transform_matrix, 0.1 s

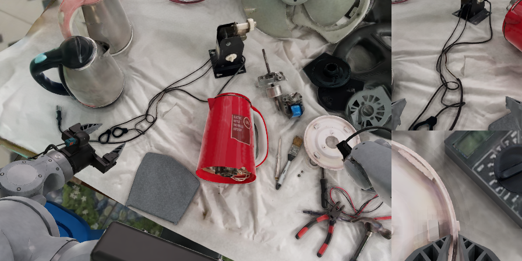R 433 -364 38, 27 -20 -94, -61 -79 0, 6. L 249 284 160, 77 -25 -59, -30 -95 1, 83. Camera 97 -5 942, 30 11 -95, 34 -94 0
right matrix: 0.744 -0.612 0.269 0.433 -0.577 -0.791 -0.205 -0.364 0.338 -0.003 -0.941 0.038; gripper: 0.006
left matrix: 0.564 -0.298 0.770 0.249 -0.169 -0.954 -0.246 0.284 0.808 0.008 -0.589 0.160; gripper: 0.083

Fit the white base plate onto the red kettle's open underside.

right matrix: 0.741 -0.614 0.273 0.426 -0.578 -0.789 -0.209 -0.367 0.343 -0.003 -0.939 0.049; gripper: 0.000
